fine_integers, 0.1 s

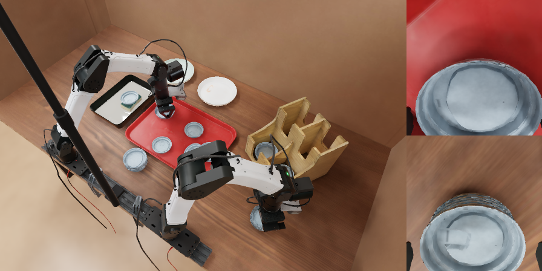R 217 -485 52, -1 -2 -100, -74 -67 2, 95. L 407 105 31, 0 1 -100, -57 -82 -1, 95. Camera -165 -501 965, 48 33 -81, 57 -82 0
21717,-48529,5211,28547,-12574,62,9497,40684,10492,3052,-29902,9360,39,9483

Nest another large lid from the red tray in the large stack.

23367,-47575,8885,28735,-11747,736,9540,40514,10549,2764,-29945,9369,154,9535
